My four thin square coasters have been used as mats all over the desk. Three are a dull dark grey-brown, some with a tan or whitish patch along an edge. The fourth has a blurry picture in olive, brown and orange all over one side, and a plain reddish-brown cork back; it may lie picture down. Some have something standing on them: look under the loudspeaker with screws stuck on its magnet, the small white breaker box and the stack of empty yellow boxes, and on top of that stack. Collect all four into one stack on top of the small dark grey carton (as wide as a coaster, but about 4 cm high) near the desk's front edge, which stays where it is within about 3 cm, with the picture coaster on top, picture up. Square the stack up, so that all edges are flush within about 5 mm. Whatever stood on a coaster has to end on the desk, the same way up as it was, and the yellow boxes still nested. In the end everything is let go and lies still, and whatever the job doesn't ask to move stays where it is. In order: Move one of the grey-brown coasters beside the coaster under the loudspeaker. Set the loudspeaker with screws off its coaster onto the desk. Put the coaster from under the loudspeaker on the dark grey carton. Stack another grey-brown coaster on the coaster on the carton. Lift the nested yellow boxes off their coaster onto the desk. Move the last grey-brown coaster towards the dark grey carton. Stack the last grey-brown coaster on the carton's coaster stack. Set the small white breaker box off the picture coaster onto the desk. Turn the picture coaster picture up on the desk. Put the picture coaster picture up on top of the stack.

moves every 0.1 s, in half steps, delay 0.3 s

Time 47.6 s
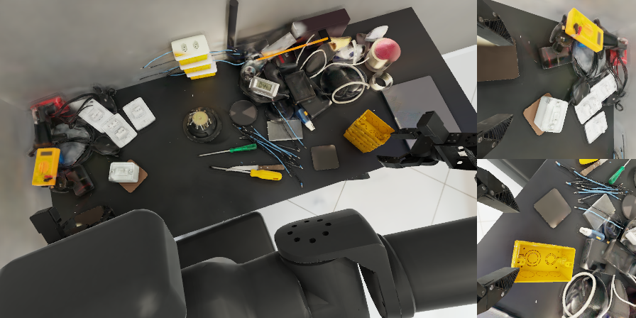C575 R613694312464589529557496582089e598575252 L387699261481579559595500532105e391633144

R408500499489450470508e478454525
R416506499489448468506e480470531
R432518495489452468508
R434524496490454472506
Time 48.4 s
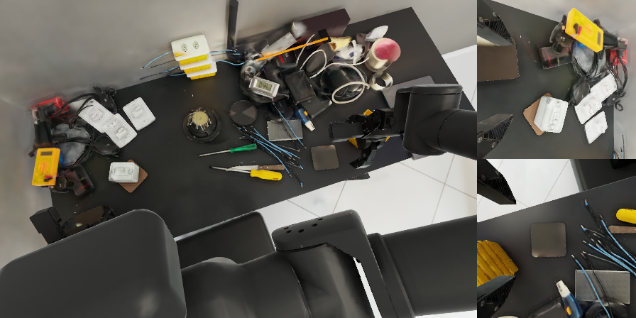C575 R585696311500600501491499600107e592563258 L387699261481579559595500532105e391633144

R493576498
R496560499
R499530502
R498510501
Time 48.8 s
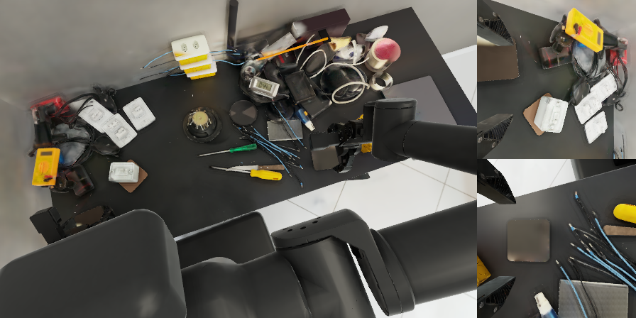C575 R578713310500600500488500599108e594576262 L387699261481579559595500532105e391633144

hold
hold
hold
hold
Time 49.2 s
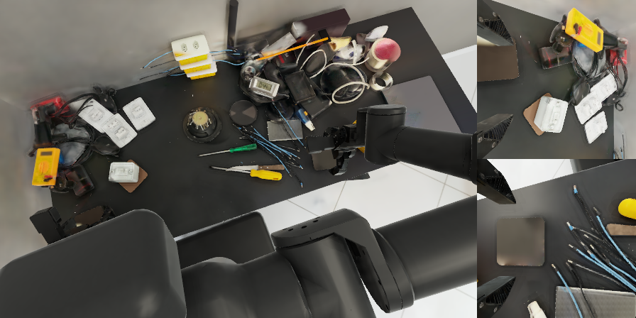C575 R578718310500600499489501599108e595583263 L387699261481579559595500532105e391633144

hold
R498520499
R497538497
R496542493
R498536494
R499528496
R499524496
R501514498500500500493
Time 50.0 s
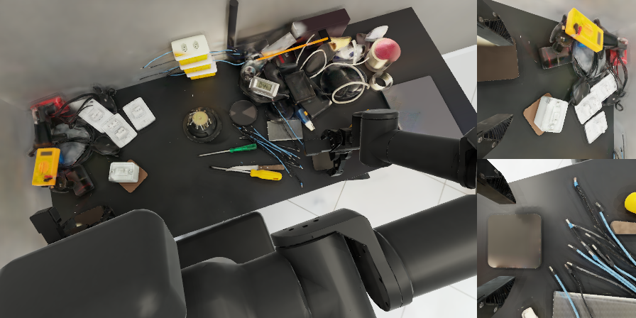C575 R577725310500600500488500599108e595588263 L387699261481579559595500532105e391633144

R499506496500500500493
R499500498500500500494
hold
hold
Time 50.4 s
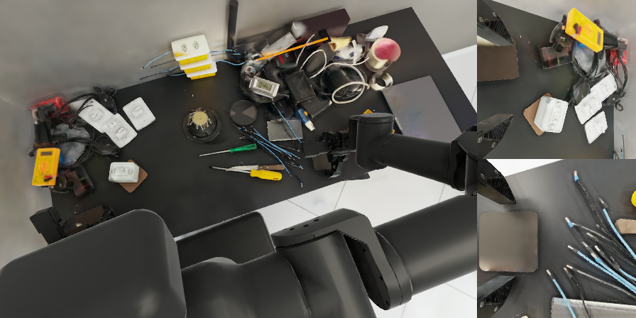C575 R577728310500600500489500599106e595592263 L387699261481579559595500532105e391633144

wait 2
R499498498500500500492
R499494498500500500492
R499492498501500502487
R500492500501500502490
R500492500500500500486
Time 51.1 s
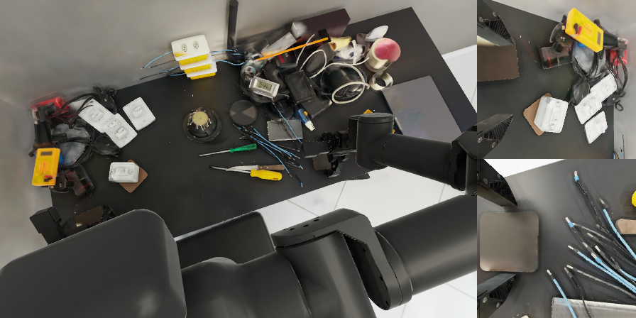C575 R577728310500600500489500599102e595592263 L387699261481579559595500532105e391633144

R498494501500500500489
R498494501500500500486
R499494502500498500488
R499496502500500500490
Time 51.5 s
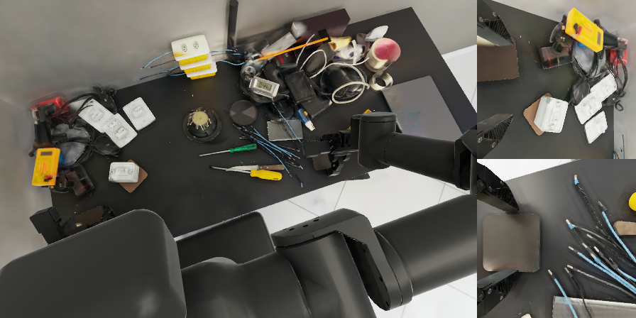C575 R578726309500600500489500599092e595590263 L387699261481579559595500532105e391633144

R499496502500500500491
R498498501500500500491
hold
hold
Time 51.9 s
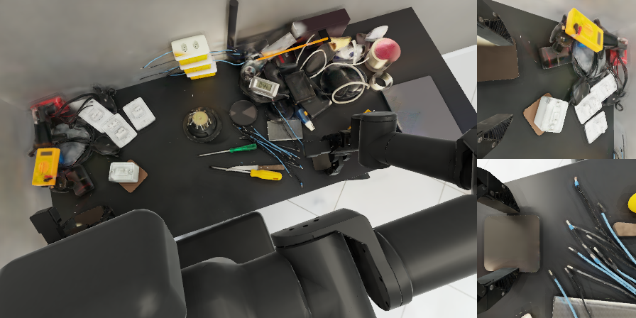C575 R577726309500600500488500599088e595588263 L387699261481579559595500532105e391633144

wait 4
R500472500
R500444500
R486410502
R468390499
R423420493502482501490
R387458485502466499490
R361486471499466502490
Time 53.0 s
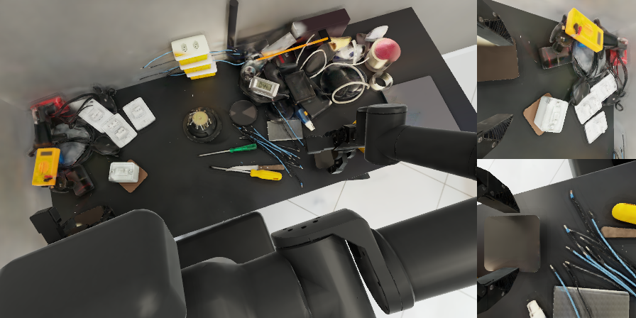C575 R575713309500600499489501599088e595579263 L387699261481579559595500532105e391633144

R357496474499468504490
R357502473499468504490
R357502473499470502490
R354502471499472504490
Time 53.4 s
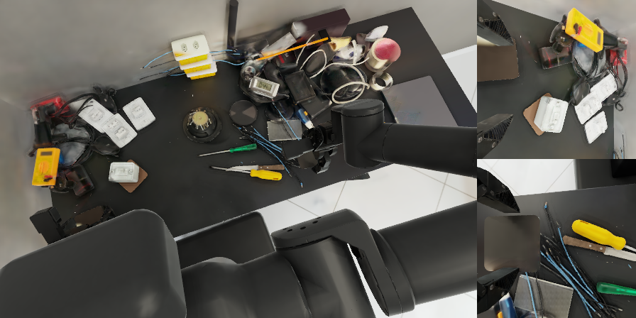C575 R554704306502600500469500595088e594577263 L387699261481579559595500532105e391633144

R352504470500472506490
R354504469497470505490
R352502472497470505490e429646508
R354502478499470504490e416626518
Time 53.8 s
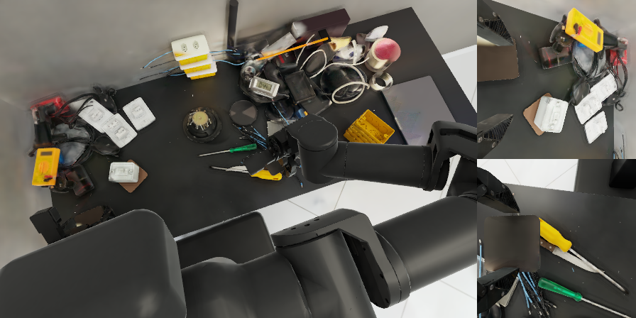C575 R527704301502600501449500586087e592600265 L387699261481579559595500532105e391633144

R357502474499470504490
R357500474499470502490
R358500476501470502490
R358500478501468502490
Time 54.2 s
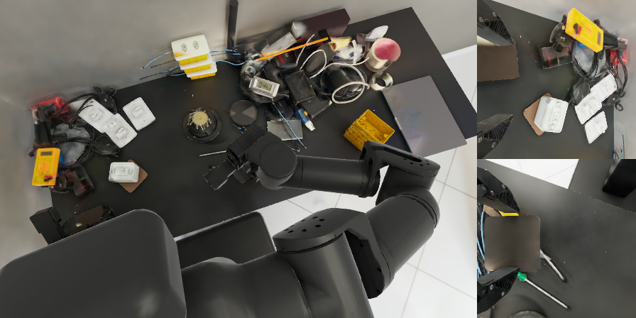C575 R499704296501600500431501573087e578628267 L387699261481579559595500532105e391633144

R360500476501468502490e383526555
R363504479501464502490e384506558
R368506484502456501490
R395522489502472501490
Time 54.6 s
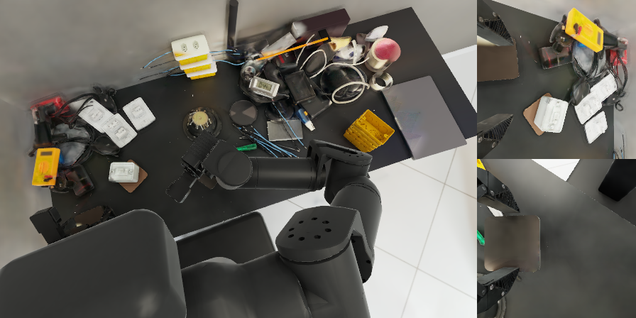C575 R472705291501600499417501556087e556641274 L387699261481579559595500532105e391633144

R420536490500492500490
R457560489e452502506
R477572494e474500503
R498570501
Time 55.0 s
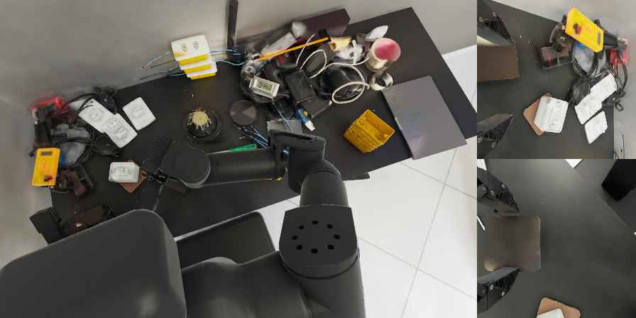C575 R448708288500600500407500537087e536642282 L387699261481579559595500532105e391633144

R499562496
R500546494
R502532493
R499516496
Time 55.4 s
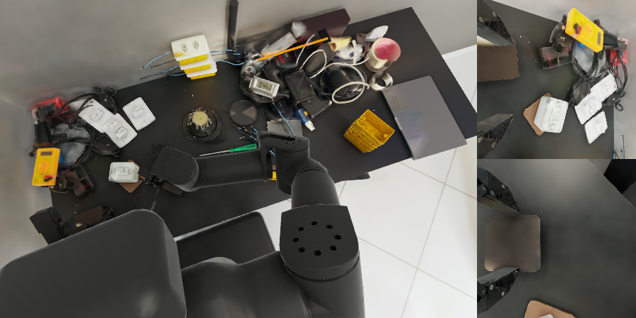C575 R443721287500600500407500537087e530644281 L387699261481579559595500532105e391633144

R499506496
R498502494
R498502494
R499502496
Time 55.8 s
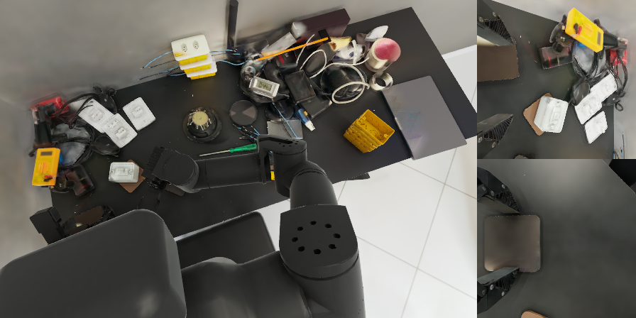C575 R444726287500600500407500537087e529645280 L387699261481579559595500532105e391633144

R499502496
R499502496
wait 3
R499500498500500500518
R499500498500500500518
R500500500500500500515
R499498504500500500507
R499498502
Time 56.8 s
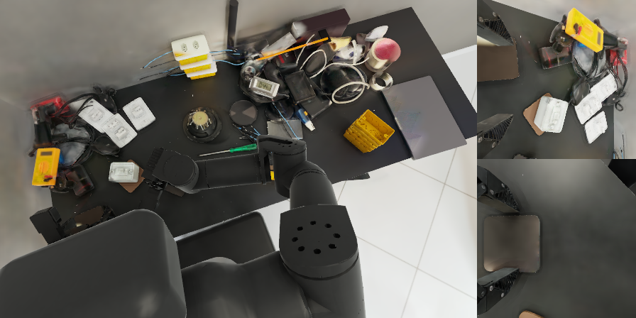C575 R444726286500600499407500537093e529645280 L387699261481579559595500532105e391633144

hold
hold
hold
R502474506
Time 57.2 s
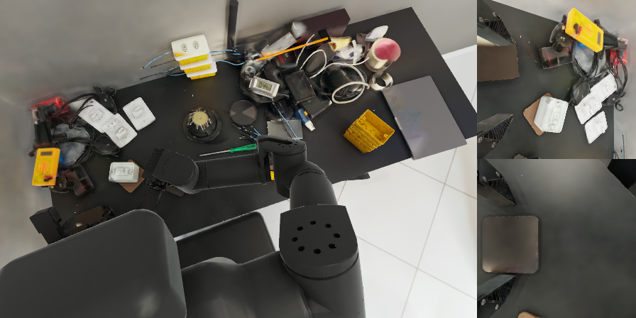C575 R444726286500600499407501537105e529645280 L387699261481579559595500532105e391633144

R504450507
R513416523 L522504512496508499500
R522396533 L544506523494516500500
R536404552496508507500 L575508543492526500500
R546420560489514513500e575446535 L598514551490534501500
R562438570479528521500e601446519 L609510562492540500500
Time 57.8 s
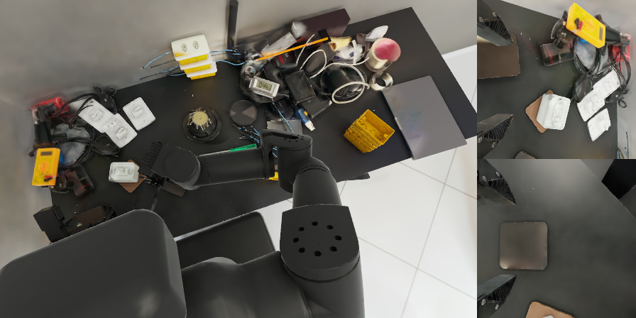C575 R446714288501600499407501536105e533641283 L390700262483580558596500528105e390636147

R563444575473536529500 L613512561489540499500
R578450582469540530500 L614510565489540499500
R585452584468540528500 L614508569492540500500e502544643
R587452592468542528500 L605514561487546499500e485520650
